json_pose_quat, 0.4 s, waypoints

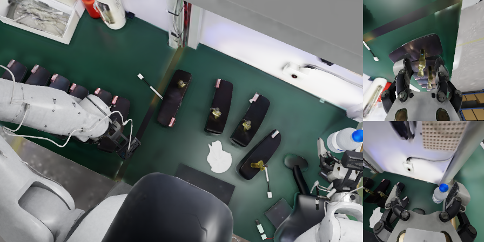R 458 -347 270, 94 24 -25, 25 -97 -1, 120. L 225 280 106, -3 1 -100, -95 30 4, 57. Camera 187 2 1227, 15 7 -99, 41 -91 0
{"right": {"position": [0.458, -0.347, 0.270], "rotation": [0.079, -0.786, -0.096, -0.606], "gripper": 0.120}, "left": {"position": [0.225, 0.280, 0.106], "rotation": [0.010, 0.591, -0.806, -0.014], "gripper": 0.057}}

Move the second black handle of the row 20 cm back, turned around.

{"left": {"position": [0.225, 0.279, 0.094], "rotation": [0.007, 0.592, -0.806, -0.015], "gripper": 0.054}}
